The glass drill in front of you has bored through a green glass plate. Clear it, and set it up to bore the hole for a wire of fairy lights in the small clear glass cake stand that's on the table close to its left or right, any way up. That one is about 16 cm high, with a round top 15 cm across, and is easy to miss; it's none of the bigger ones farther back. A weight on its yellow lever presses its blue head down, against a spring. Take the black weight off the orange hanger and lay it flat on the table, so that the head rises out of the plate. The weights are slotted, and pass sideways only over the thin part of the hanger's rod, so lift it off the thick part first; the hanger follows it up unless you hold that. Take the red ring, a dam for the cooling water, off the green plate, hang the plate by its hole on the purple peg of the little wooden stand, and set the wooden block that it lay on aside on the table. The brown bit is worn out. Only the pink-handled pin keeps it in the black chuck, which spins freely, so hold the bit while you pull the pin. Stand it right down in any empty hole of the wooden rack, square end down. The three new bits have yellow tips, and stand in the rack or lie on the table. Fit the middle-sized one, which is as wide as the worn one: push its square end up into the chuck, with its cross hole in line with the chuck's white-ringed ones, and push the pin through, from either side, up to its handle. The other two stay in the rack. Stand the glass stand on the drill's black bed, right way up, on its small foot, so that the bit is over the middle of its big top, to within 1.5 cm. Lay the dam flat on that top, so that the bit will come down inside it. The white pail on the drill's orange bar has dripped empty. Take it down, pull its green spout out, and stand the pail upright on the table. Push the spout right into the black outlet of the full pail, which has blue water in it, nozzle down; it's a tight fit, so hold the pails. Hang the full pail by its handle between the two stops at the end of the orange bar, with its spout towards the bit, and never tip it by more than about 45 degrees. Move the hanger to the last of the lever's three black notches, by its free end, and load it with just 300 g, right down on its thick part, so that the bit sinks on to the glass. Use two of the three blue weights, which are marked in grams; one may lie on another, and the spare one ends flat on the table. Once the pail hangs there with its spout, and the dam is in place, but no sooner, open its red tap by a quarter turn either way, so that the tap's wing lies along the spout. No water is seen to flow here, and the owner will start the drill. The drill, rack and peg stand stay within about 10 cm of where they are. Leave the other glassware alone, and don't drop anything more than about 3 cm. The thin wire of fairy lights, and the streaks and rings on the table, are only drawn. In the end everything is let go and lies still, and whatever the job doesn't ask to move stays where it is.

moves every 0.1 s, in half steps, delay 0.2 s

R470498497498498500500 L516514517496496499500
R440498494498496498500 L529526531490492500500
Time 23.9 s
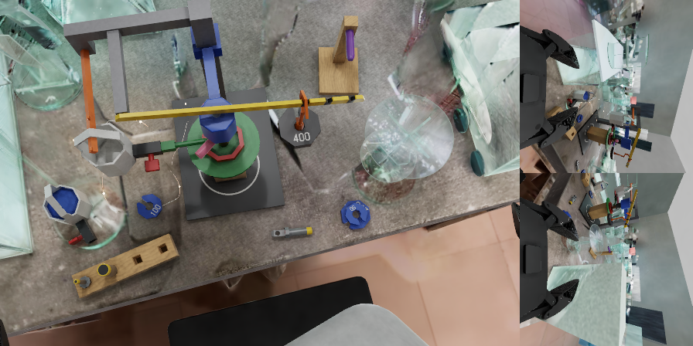C577 R608695299445526580582501557093e606662171 L392697250513525596599500486093e456670141

R401496488497494495500e507458469 L556542554484488499500e512478478
R377496486495492495500e518444466 L570552568482484499500e504476476
R355498481492486497489 L591562575478486498500
R356498487492488497489 L593560580478486498500
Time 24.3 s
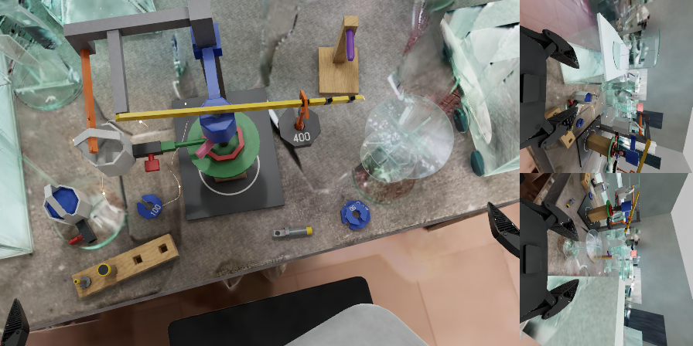C577 R594694299445528578582499558093e606658167 L397703258503534594600500497093e458669140

R358492503494490497491e539480512 L575556587480486499500e473528530
R357490518495490495500e557496537 L556556592482484499500e451542551
R358494528493486495500 L535548583484490499500
R361484545496486497500 L519536574488492498500
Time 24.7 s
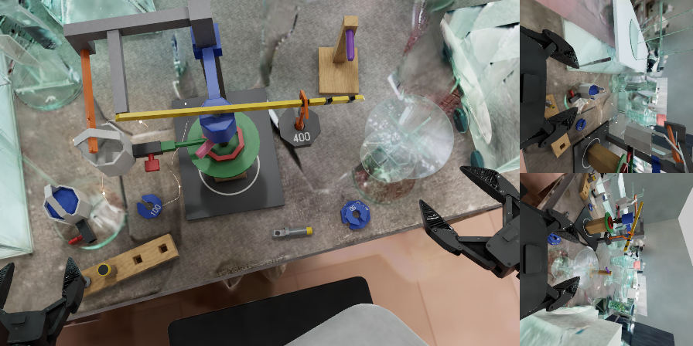C577 R567694299441534573578500563082e610654168 L410718273490550586599500511093e456672143

R366480555500488498500 L500524553494494499500e461528551
R367478560500488498500 L500514536496496499500e461512528
R382478552500488498500 L498508514
R400476545502490498500 L503500507
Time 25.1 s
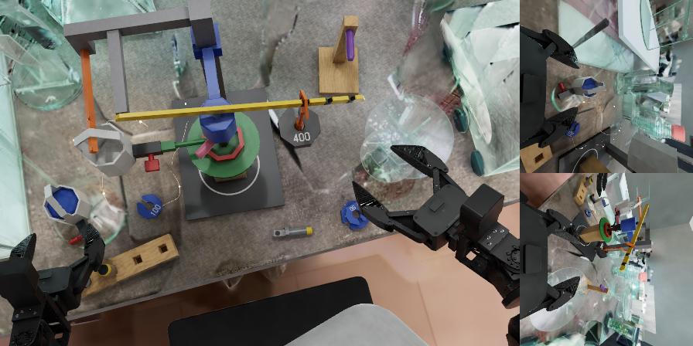C577 R541695307438541567574500568082e617665186 L413725285485557581598500518093e450680154

R430484531500494500500
R454488521 Le477490492
R480494513e497508532 Le477490492
R491498505e505500517
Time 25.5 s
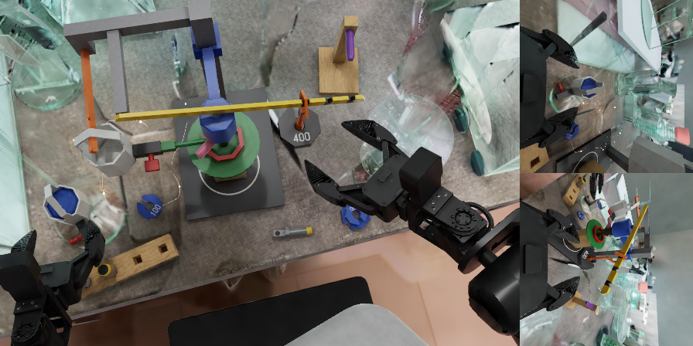C577 R524693314435542563570500572082e614677207 L413726286484557580598501518093e447680156

hold
hold
hold
hold
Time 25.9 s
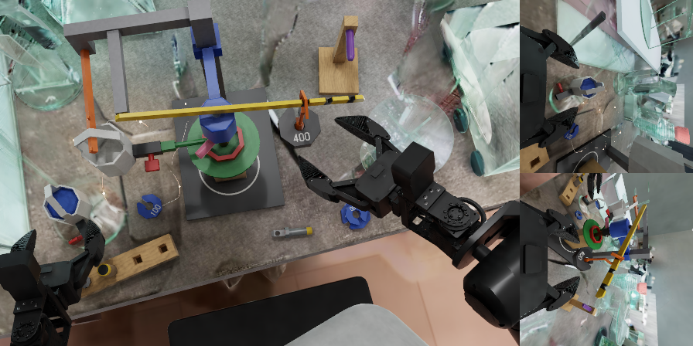C577 R522692316435542563570500572082e614678210 L413725286484557580598501518093e445679155

hold
hold
hold
hold
